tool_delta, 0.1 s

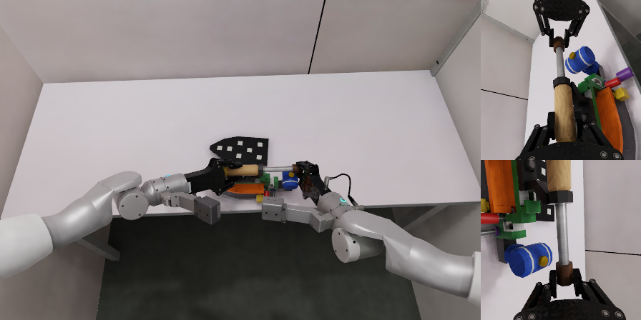R 138 723 355, -26 52 82, -2 -85 53, 21. L -16 722 352, 86 32 40, 0 77 -63, 25. Camera 867, -1 88 47, 100 1 0

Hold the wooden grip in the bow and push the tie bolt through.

R501502500516500504479 L500500500500500500475
